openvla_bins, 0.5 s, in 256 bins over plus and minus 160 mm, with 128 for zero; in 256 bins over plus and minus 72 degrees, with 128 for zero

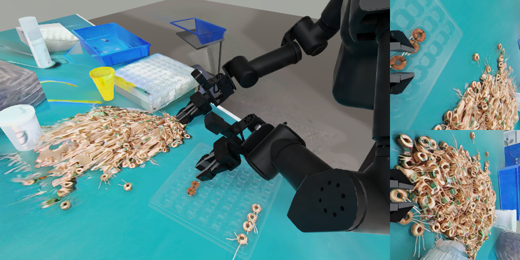R -53 -42 964, -78 62 3, -43 -57 70, 20. L 20 121 736, -70 58 41, -6 -62 78, 32. Camera 590, 0 -78 -63

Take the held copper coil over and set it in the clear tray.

138 98 101 104 132 126 17 122 89 109 167 124 90 92
